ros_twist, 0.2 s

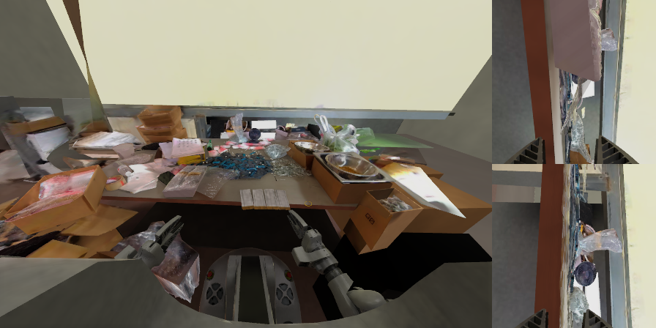R 220 -199 7, 96 29 0, 0 0 100, 26. L 159 323 30, 94 -33 0, 0 0 100, 38. Base. Camera -237 23 564, 86 0 -51, 0 -100 0

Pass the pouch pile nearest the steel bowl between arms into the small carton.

right_twist: {linear: {x: 0.004, y: 0.000, z: -0.009}, angular: {x: 0.00, y: 0.02, z: -0.01}}
right_gripper: {position: 0.028}
left_twist: {linear: {x: 0.000, y: 0.002, z: 0.001}, angular: {x: 0.01, y: -0.01, z: 0.00}}
left_gripper: {position: 0.039}
cmd_vel: {linear: {x: 0.000, y: 0.000}, angular: {z: 0.00}}
